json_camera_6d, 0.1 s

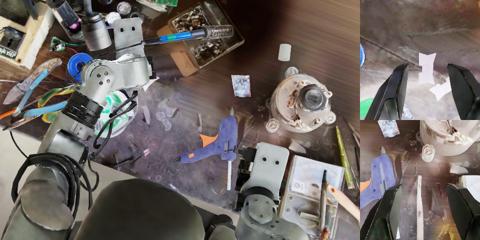R 145 71 928, 18 -52 84, 96 27 -4, 44. L -88 -104 1022, -4 -16 99, 99 -11 2, 41. Camera 1017, 0 -15 -99
{"right": {"position": [0.145, 0.071, 0.928], "rotation": [0.202, -0.812, -0.547, 0.963, 0.267, -0.041], "gripper": 0.044}, "left": {"position": [-0.088, -0.104, 1.022], "rotation": [-0.108, -0.981, -0.164, 0.993, -0.112, 0.020], "gripper": 0.041}}

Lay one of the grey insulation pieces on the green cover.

{"right": {"position": [0.145, 0.071, 0.928], "rotation": [0.203, -0.812, -0.547, 0.963, 0.268, -0.040], "gripper": 0.044}, "left": {"position": [-0.089, -0.103, 1.027], "rotation": [-0.116, -0.979, -0.170, 0.992, -0.121, 0.020], "gripper": 0.041}}
